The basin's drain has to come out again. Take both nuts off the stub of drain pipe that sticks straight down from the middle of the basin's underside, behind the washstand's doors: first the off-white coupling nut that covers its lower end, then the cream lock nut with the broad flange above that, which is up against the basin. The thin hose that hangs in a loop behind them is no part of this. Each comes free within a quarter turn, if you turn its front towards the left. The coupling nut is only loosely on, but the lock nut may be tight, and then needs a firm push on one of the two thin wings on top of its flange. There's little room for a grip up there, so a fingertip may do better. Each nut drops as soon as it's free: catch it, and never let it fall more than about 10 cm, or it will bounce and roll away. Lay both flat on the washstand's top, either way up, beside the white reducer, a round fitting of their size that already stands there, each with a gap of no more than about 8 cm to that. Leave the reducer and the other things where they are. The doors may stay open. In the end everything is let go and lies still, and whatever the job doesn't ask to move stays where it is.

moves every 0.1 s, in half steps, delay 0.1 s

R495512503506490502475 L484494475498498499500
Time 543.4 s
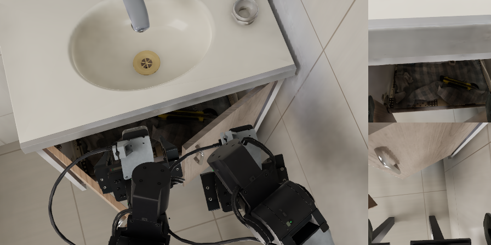C572 R524709295493589544597496524098 L475705307479552583597500524098

R491524504511482505475 L469486449
R489528501513476504489 L461474439501496498500
R490528497515472504475 L460460435505494497500
R489530501515472504475 L463454433507494498500
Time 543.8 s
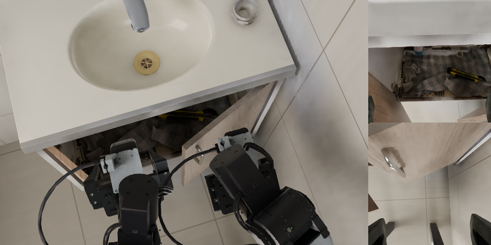C572 R522713295486586549595498531068 L469707299476557579596501529098

R492532500515472504488 L466450436508494500500
R489532501515474506475 L467446434512490501500
R487534501517474507475 L467448432512486503500
R487532501514476508488 L468450437512484503500
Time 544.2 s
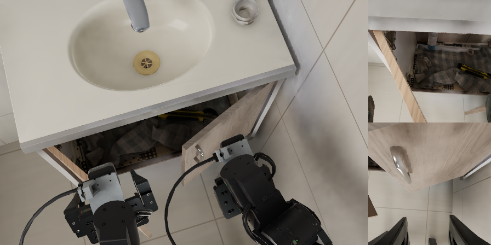C572 R520718296477581554591498541036 L462704289471557577593499536098

R484536498516476509500 L484458462510492503500
R481540501521474512500 L499466483509500505500
R479546500521476512500 L506472493507504504500
R480548498520476512500 L504474493507504504500
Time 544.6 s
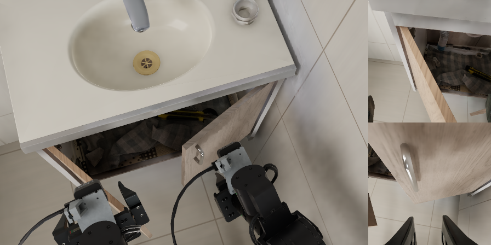C572 R518724298466572560587500550025 L458701282464556575590499544098

R474542505520480512500 L504474493507502504500
R472540511518482511500 L504474493507502504500
R472530519516488511500 L502478494506502502500
R473520521514492510500 L501488496
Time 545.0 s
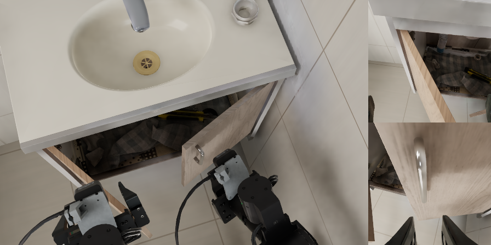C572 R514731300453559566581500558025 L458699282465554577590499543098

R477512521512494510500 L501496498
R482510518509498507500
R485510517507498504500
R487510515505500504500
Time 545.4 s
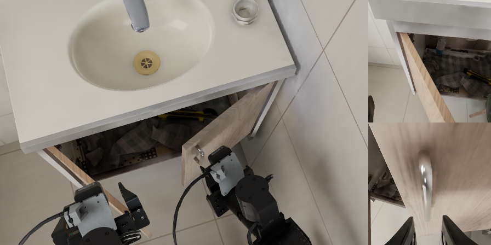C572 R511732303449551569580500560025 L459698281465553577591499542098

R490510514505502504500
R488508513505502504500
R488508513503502503500
R490508512501504502500
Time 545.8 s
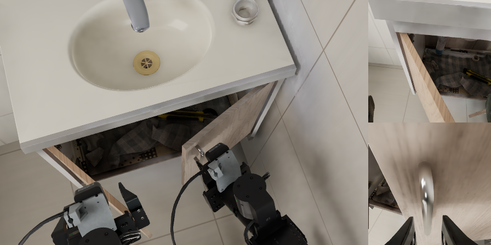C572 R508732307447547571580499560025 L459698281465553577591498542098

R494508507
R497506503
R498504501
R498504501
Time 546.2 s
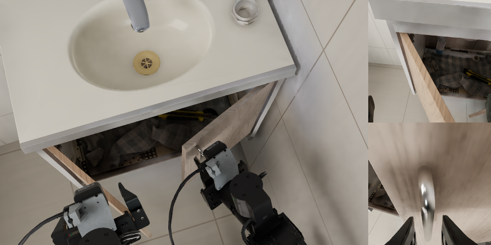C572 R508733308448546572581499559025 L459698281465553577591498542098

R498504501
R498504501
hold
hold
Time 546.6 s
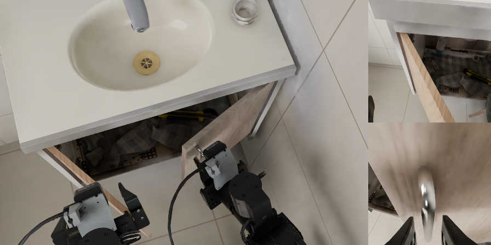C572 R507733308448546572581500559025 L459698281465553577591498542098

hold
hold
hold
R496500505500500500493
R495500509500500500493
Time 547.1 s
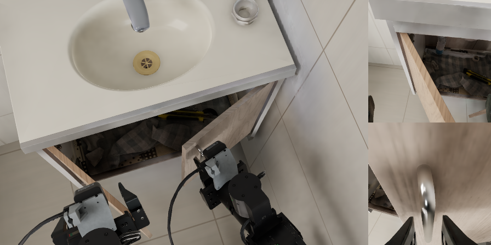C572 R507734308448546572581500558023 L459698281465553577591498542098

R496500507500500500492
R499498504500498500495
R499496502
R499496502
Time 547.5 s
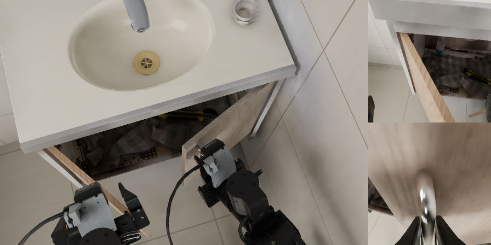C572 R507734309448546572581500558014 L459698281465553577591498542098

R501494502
R502494501
R500494500502500501486
R500494500502500501486
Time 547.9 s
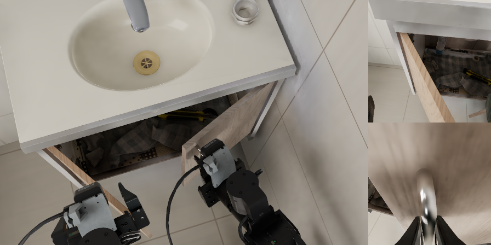C572 R507734309448547572581500558014 L459698281465553577591498542098

R500496500502500501492
R500496500502500501492
R500496500502500501492
R516498486497502497492
R533498472493504494492
R556498458490510493492
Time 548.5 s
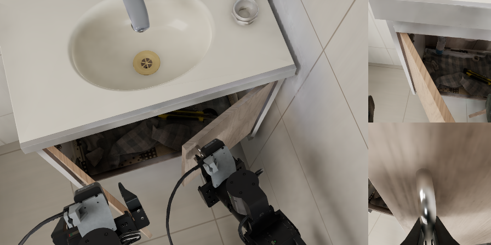C572 R507734308449547572581500558009 L459698281465553577591498542098

R568496451488514492492
R578496453490522493492
R583494457490528493491
R569494470493526494491
